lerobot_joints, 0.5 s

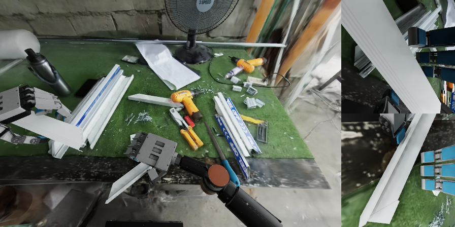R joints 139 -84 29 62 -42 22 -99, 436 -75 13, 3 9 -100, -81 -58 -7, 53, tips -99 -59 140, -110 -127 142, -82 -141 138, -57 -161 136. L joints -125 -63 -86 93 -92 -56 -131, 523 259 169, 8 -7 -99, 92 -39 10, 37, tips -103 49 143, -110 133 142, -73 132 134, -27 109 93. Camera 290 -193 582, 59 3 -81, 2 -100 -2
{"right_j1.pos": 138.6, "right_j2.pos": -84.1, "right_j3.pos": 28.5, "right_j4.pos": 62.5, "right_j5.pos": -42.0, "right_j6.pos": 22.2, "right_j7.pos": -98.6, "right_grip.pos": 38, "right_thumb_x.pos": -99.4, "right_thumb_y.pos": -59.4, "right_thumb_z.pos": 139.7, "right_index_x.pos": -110.3, "right_index_y.pos": -127.5, "right_index_z.pos": 142.0, "right_middle_x.pos": -81.9, "right_middle_y.pos": -141.2, "right_middle_z.pos": 137.9, "right_ring_x.pos": -57.1, "right_ring_y.pos": -160.5, "right_ring_z.pos": 135.9, "left_j1.pos": -125.1, "left_j2.pos": -63.4, "left_j3.pos": -85.8, "left_j4.pos": 92.6, "left_j5.pos": -92.3, "left_j6.pos": -56.4, "left_j7.pos": -130.8, "left_grip.pos": 25, "left_thumb_x.pos": -102.7, "left_thumb_y.pos": 48.9, "left_thumb_z.pos": 143.5, "left_index_x.pos": -110.3, "left_index_y.pos": 133.0, "left_index_z.pos": 141.7, "left_middle_x.pos": -72.9, "left_middle_y.pos": 131.6, "left_middle_z.pos": 134.0, "left_ring_x.pos": -26.9, "left_ring_y.pos": 108.7, "left_ring_z.pos": 92.9}

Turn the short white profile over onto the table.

{"right_j1.pos": 138.5, "right_j2.pos": -84.2, "right_j3.pos": 28.7, "right_j4.pos": 62.4, "right_j5.pos": -41.9, "right_j6.pos": 22.3, "right_j7.pos": -98.7, "right_grip.pos": 10, "right_thumb_x.pos": -99.1, "right_thumb_y.pos": -62.5, "right_thumb_z.pos": 137.9, "right_index_x.pos": -104.2, "right_index_y.pos": -118.7, "right_index_z.pos": 139.0, "right_middle_x.pos": -56.9, "right_middle_y.pos": -100.1, "right_middle_z.pos": 110.1, "right_ring_x.pos": -33.2, "right_ring_y.pos": -117.7, "right_ring_z.pos": 108.2, "left_j1.pos": -125.1, "left_j2.pos": -63.4, "left_j3.pos": -85.8, "left_j4.pos": 92.6, "left_j5.pos": -92.3, "left_j6.pos": -56.4, "left_j7.pos": -130.8, "left_grip.pos": 21, "left_thumb_x.pos": -102.9, "left_thumb_y.pos": 49.3, "left_thumb_z.pos": 143.3, "left_index_x.pos": -110.3, "left_index_y.pos": 133.1, "left_index_z.pos": 141.7, "left_middle_x.pos": -73.2, "left_middle_y.pos": 132.0, "left_middle_z.pos": 134.2, "left_ring_x.pos": -27.1, "left_ring_y.pos": 109.0, "left_ring_z.pos": 93.5}
